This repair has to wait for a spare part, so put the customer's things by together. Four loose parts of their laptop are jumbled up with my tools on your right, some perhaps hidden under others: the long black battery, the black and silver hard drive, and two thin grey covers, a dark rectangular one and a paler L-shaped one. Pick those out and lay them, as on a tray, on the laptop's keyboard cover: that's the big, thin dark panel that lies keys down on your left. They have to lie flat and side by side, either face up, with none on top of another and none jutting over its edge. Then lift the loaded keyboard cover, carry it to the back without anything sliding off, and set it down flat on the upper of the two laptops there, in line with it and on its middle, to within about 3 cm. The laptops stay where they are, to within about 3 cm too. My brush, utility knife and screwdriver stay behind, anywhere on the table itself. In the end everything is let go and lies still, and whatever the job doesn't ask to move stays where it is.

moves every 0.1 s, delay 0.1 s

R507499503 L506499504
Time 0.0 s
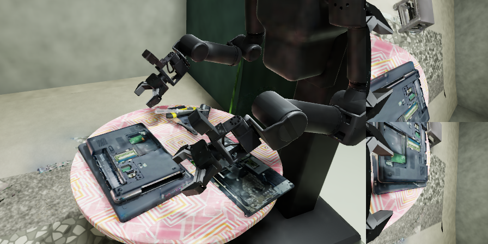C532 R454625478431559459449501586107e568589537 L491625376420558485479496598107e614591411

R513498506501500499500 L513498508500500499500
R527498513504501493500 L526496518502499492500
R537497519506503487500e506496515 L536494525504498486500e511498497
R546493522508504482500e500498507 L542488531505498481500e497501500
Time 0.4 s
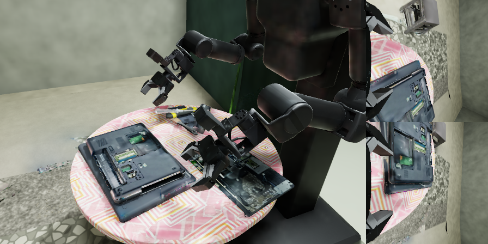C532 R463625482435566462450502587107e570588538 L499625381425565485477496597107e617590413

R549491527511504479500 L548488530505498476500
R550486527508504482500 L544479528506495481500
R525490514506503488500 L524488515503498487500
R538494526511504481500e463487543 L540492519505497478500e495491441
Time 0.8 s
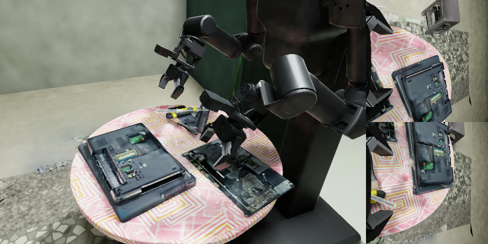C532 R480623488452583472454504589107e568588541 L514622394444582488474496596107e615590410

R555490535514505473500e453468575 L558487528507496470500e508451366
R570486545517507466500e436434611 L576484536510495461500e496413326
R582487556521509460500e427412619 L598492537511493450500e478387321
R594493568526510453500e424398611 L621508530509490438500e462378344
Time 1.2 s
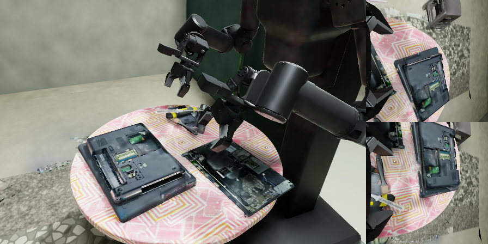C532 R487620487459587473454506589107e559581556 L513613406444583496477489597107e613583387

R593500574528510455500e439403590 L629520512503489438500e465390384
R585503574528509462500e457415567 L622522494497487445500e475409422
R560502556521506476500e475436542 L594516485493488461500e488436454
R528501524508500493500 L556506490494493480500e496465478
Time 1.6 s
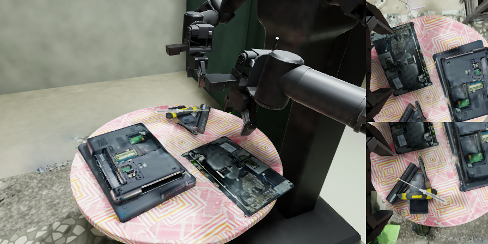C532 R513618504496600496465502594107e543558581 L541614417489599503468493594107e604559355

R510500504 L518500499498500495500
R503500502e498494503 L502499502
Re497496501
hold
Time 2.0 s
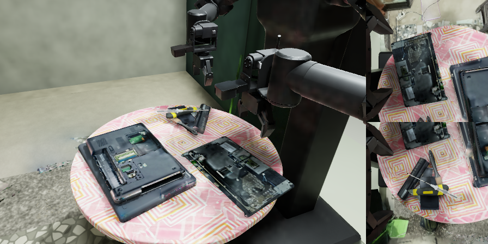C532 R517618508500600500464500593107e541551585 L550615416500600500465500594107e603552350

hold
hold
R495502499500500500460 L507502498501499501460
R490503500500501500460 L515505496502498502460
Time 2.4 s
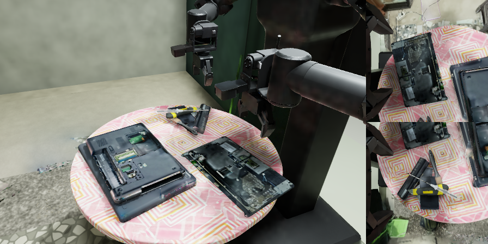C532 R517618508500600500464500593103e540550585 L551615416500600500465500593103e605550350

R480506501498504499460e485490500 L528509494508494509460
R472508501496506498460e482487500 L535512493514490516460
R460511504496510498472 L545513489517487518464
R455513503494513497484 L547513491519485519476
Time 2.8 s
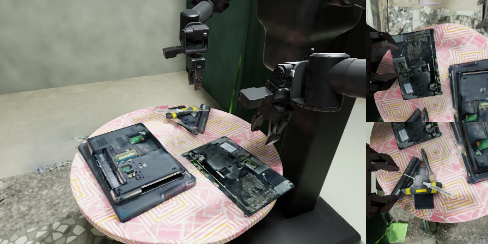C532 R508621508502600496471505595048e536548584 L558618414478597514457477587047e620533346

R451513502493515497500e489505493 L550514491520484520490
R449513502492516497500e488506491 L553516490521484520500
R451513502492515497500 L555518489521484519500
R453514502493515497500 L552518489520484519500
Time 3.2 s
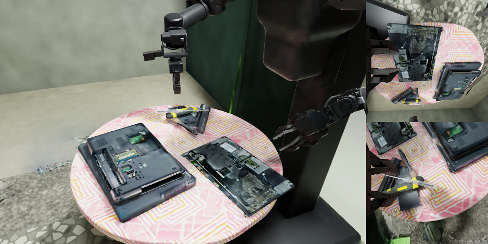C532 R489627508504599484491516598038e532551581 L572621410441574533456437564031e629518347

R463518499493514497500 L546520492520484520500
R473522496493512497500 L538521494518486519500
R487515498497506498500 L525515497511492512500
R495513497499503499500 L520517497511492513500
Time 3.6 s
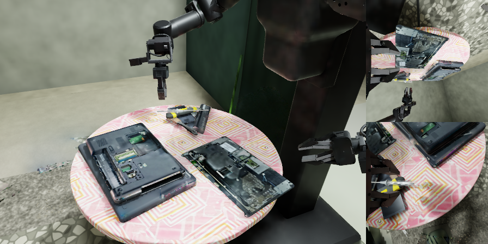C532 R476634508505597475509525596038e529557575 L587627407417544534467412535031e633534351

R498509498 L512512497508493511500
R500514496 L515519498511491514500
R498512497 L515524495517487520500
R501511496 L516534497519485522500
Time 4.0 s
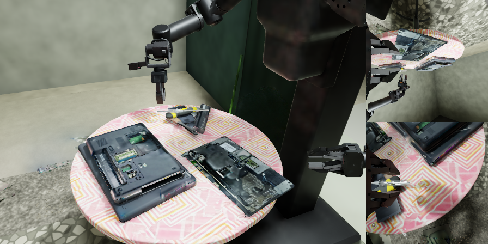C532 R475638507504596474511525596038e529559573 L593633405406519528484402515031e635549358

R500505499 L511539497510491513500
R501502499 L508542498503497504500
L505530497e506520527
L502519499e507511520
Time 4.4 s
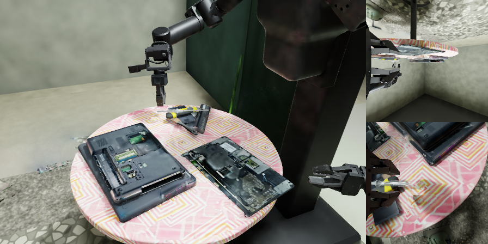C532 R475640506505596474511525596038e529561572 L597647405402500519500400499031e636567373

L503509497
L502503499
hold
hold
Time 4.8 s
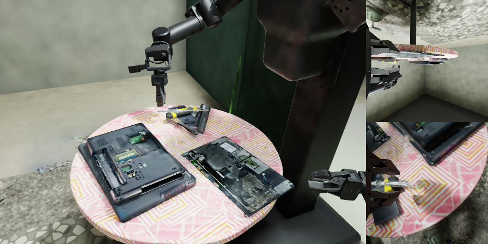C532 R475640506505596474511526596038e529561572 L598651404402500518500400500031e638570377

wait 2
R500503500
R501506499
R501507498
R501507498
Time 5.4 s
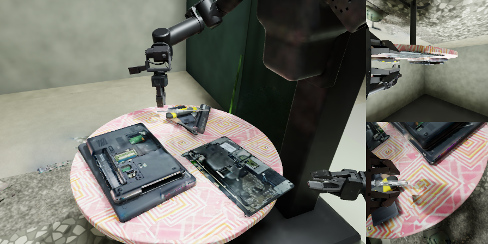C532 R475642506505596474511526596038e529561571 L598651404402500518500400500031e638570377

R501507499
R501507499500501500500
R501507498
R501507498
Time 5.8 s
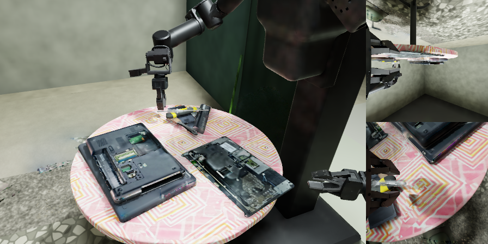C532 R475644505504596474511526596038e529563570 L598651404402500518500400500031e638570377

R501508499
R500505499
R500505499
R499506498
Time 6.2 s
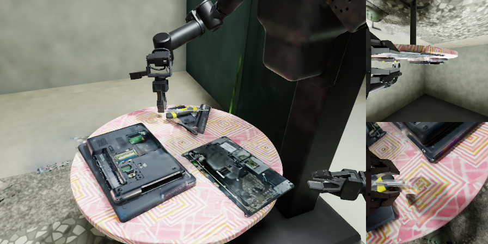C532 R476647505504596474512526596038e529564569 L598651404402500518500400500031e638570377

R500507498
R500504499
hold
hold
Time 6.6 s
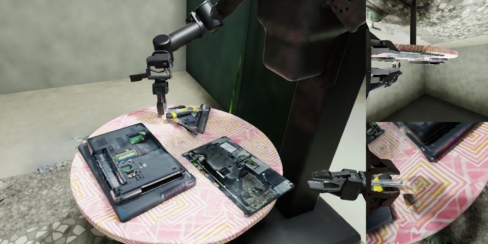C532 R476649504504596474512526596038e529565568 L598651404402500518500400500031e638570377

hold
hold
R500500500500500500470
R500500500500500500470
R500500500500500500480
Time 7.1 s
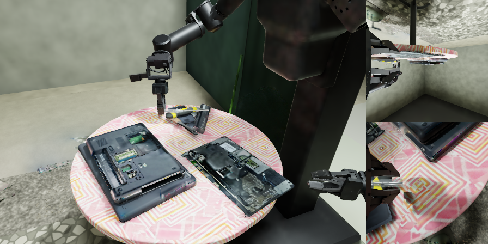C532 R476649504504596474512526596023e529565568 L598651404402500518500400500031e638570377

R500500500500500500492
R500500500500500500492
R500500500500500500492
R499493499
R498485498
R489487493504512499490
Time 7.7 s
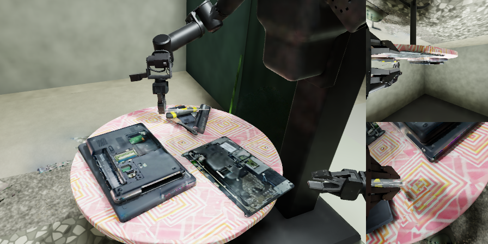C532 R476648504505596474512526596017e529565567 L598651404402500518500400500031e638570377

R482494489509523499490
R480504478510528498490
R475510474511531498490
R476514476510529498490
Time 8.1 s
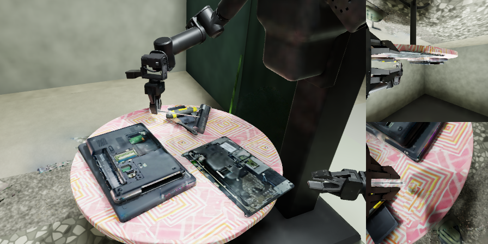C532 R468647500500599487544511589017e529571560 L598651404402500518500400500031e638570377

R481514479509526498490
R489517488507517498490
R495518492503509499490e491502483
R498516500502505500490e493498495
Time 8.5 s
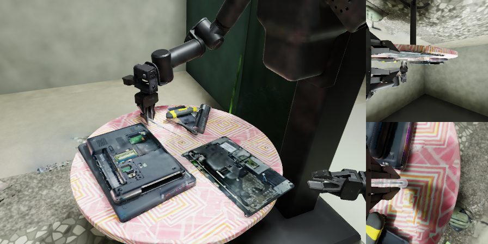C532 R461654493500600499569501572017e527578545 L598651404402500518500400500031e638570377

R499512501
R500506501
hold
hold
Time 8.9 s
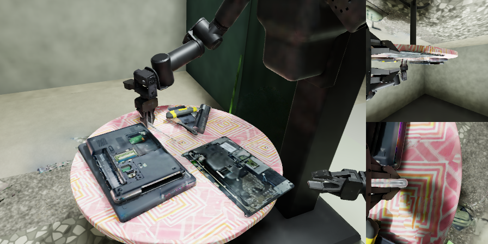C532 R461658493500600500571500570017e526577544 L598651404402500518500400500031e638570377

hold
R500500499499500500516
R500499499499500500516
R500491500500500499513
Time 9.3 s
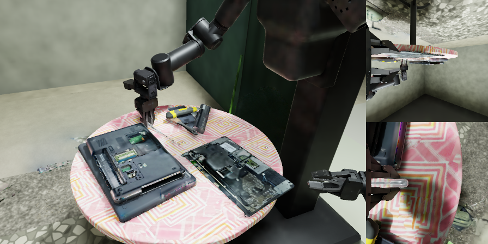C532 R461658493499600500571500570024e526577544 L598651404402500518500400500031e638570377

R500484501
R506474504499492501500
R514468508498484501500e498482537
R519476513498474501500e495475542
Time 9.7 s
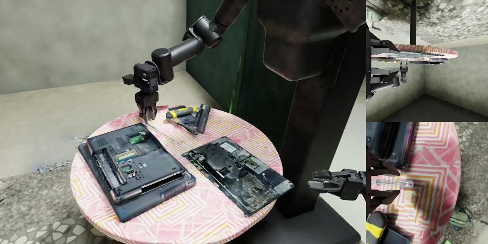C532 R463650493500600499565501576032e526575549 L598651404402500518500400500031e638570377

R520486513498466502500
R526493514498465501500
R529495516498466501500
R533497518497465501500
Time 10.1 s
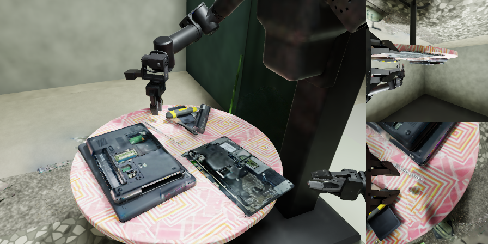C532 R472644497500600494524506597032e524566563 L598651404402500518500400500031e638570377

R534499519497465501500
R534499520498466501500
R533499518498467501500
R530499516499473501500
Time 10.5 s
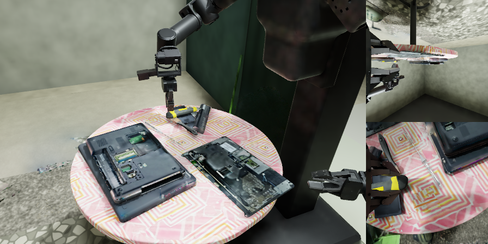C532 R486643504502599490473510596032e524557572 L598651404402500518500400500031e638570377

R527499514499479500500
R519502509499488499500
R511506506500495500500
R506505503
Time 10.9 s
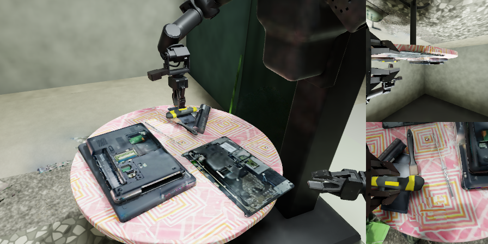C532 R494644508504599489450511586032e525552576 L598651404402500518500400500031e638570377

R503502501
hold
hold
R500503500500500500524
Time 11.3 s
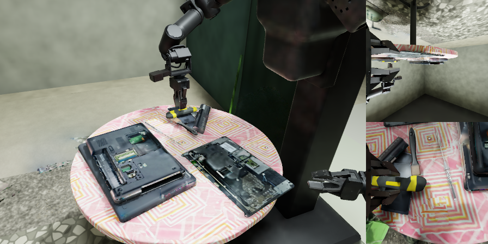C532 R495644509504599489449511585032e525553576 L598651404402500518500400500031e638570377

R500506500501500500524
R501508499501501500516
R500508499
R500508500
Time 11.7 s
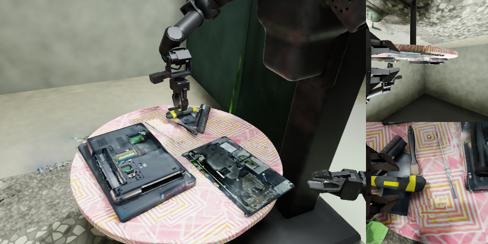C532 R495647509503599490450511586055e525554575 L598651404402500518500400500031e638570377

R501506500
R501507500
R501508500
R502508499
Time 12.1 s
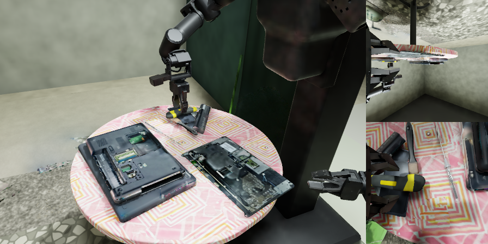C532 R495649509503599490450510586055e525555574 L598651404402500518500400500031e638570377

R502506499
R501506500
R501507500
R501508499
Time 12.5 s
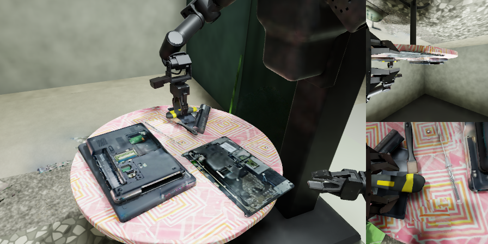C532 R495652508503599490450510586055e526556574 L598651404402500518500400500031e638570377

R501505499
R501502500
hold
hold
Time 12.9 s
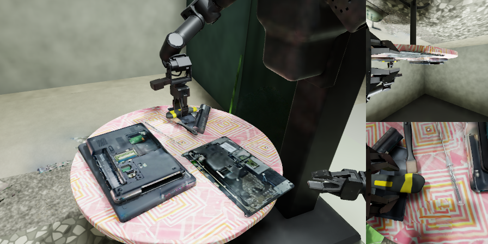C532 R495653508503599490450510586055e526557573 L598651404402500518500400500031e638570377

hold
R500501500500500500470
R500501501500500500470
R500501500500500500479
R500500500500500500490
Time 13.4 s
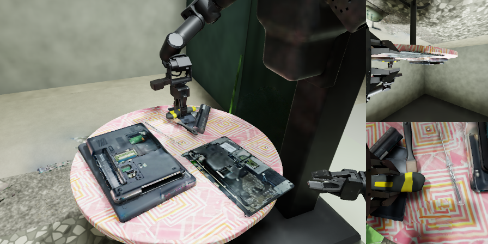C532 R495653508503599490450510586036e526557573 L598651404402500518500400500031e638570377

R500500500500500500490
R500500500500500500490
R500492500
R500483500
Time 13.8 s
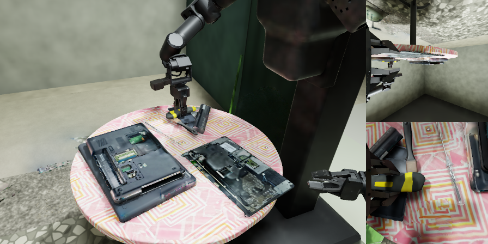C532 R496653508503599490450511586036e525557573 L598651404402500518500400500031e638570377

R484476502501500501490
R469473503502499501490
R446485504503500503490
R433499503503500503490
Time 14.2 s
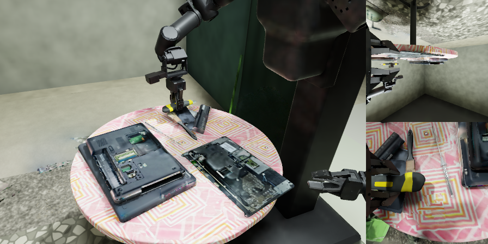C532 R489645509504600492449508586036e522555571 L598651404402500518500400500031e638570377

R431507503503500502490
R431507503504500502490
R437508503503500502490
R443507501503500501490
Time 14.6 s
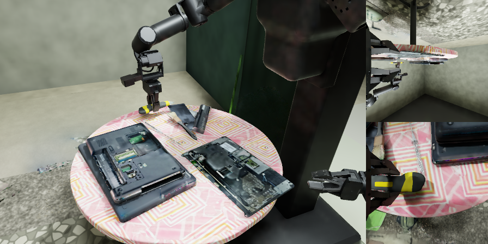C532 R462649512501600497448503586036e510557557 L598651404402500518500400500031e638570377

R465513502
R482517499
R495517501
R498512500
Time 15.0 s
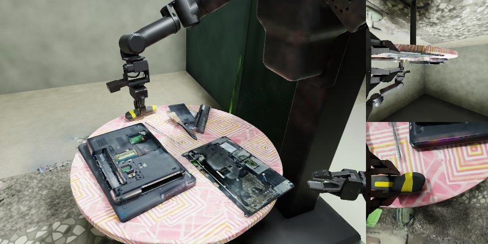C532 R450656512501600500448501586036e503555544 L598651404402500518500400500031e638570377

R498505500
hold
R498498499
R498498499
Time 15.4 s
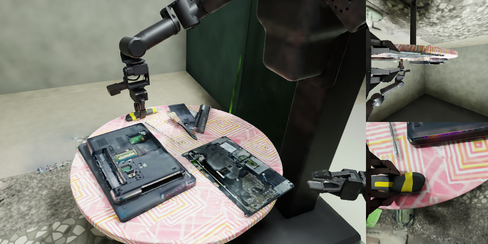C532 R450658512501600500448500586036e502556542 L598651404402500518500400500031e638570377

R499499499
R499499499
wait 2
R500499499500500501516
R500499499500500501516
